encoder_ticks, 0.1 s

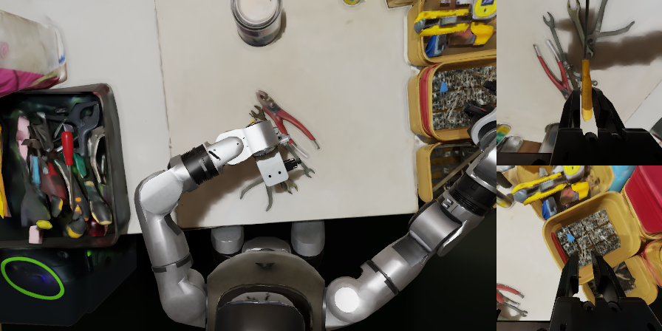R joints -75 -63 8 56 13 80 31, 342 -404 172, 48 -18 -86, -35 -94 0, 17. L joints -101 33 -89 13 -10 -6 -80, 266 7 116, -8 -3 -100, -38 93 0, 15. Camera 292 -7 874, -9 6 -99, 0 -100 -6
1191,1332,2139,2686,2199,2958,2401,17,900,2429,1040,2192,1930,1974,1140,15

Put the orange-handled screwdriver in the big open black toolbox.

1191,1332,2139,2686,2199,2958,2401,18,943,2531,1056,2272,1916,2052,1164,0
